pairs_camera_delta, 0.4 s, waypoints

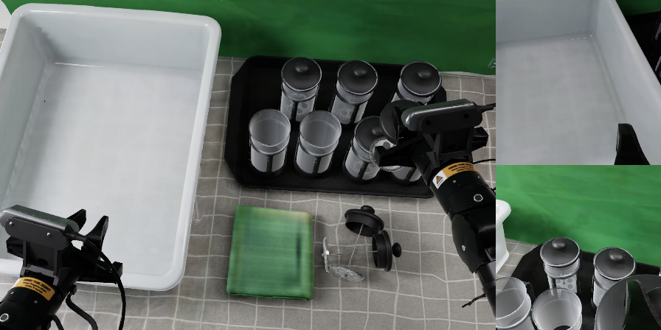R 222 -70 790, -18 -65 73, 98 -18 8, 26. L -209 77 763, 24 -54 81, 96 25 -11, 25. Camera 1014, 0 -42 -91

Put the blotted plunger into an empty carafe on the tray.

R: position x=+68 y=-33 z=+52 rotation rx=-0.1 ry=+3.7 rz=+8.3 grip=-25 | L: position x=+0 y=+0 z=+0 rotation rx=+0.0 ry=+0.0 rz=+0.0 grip=+1
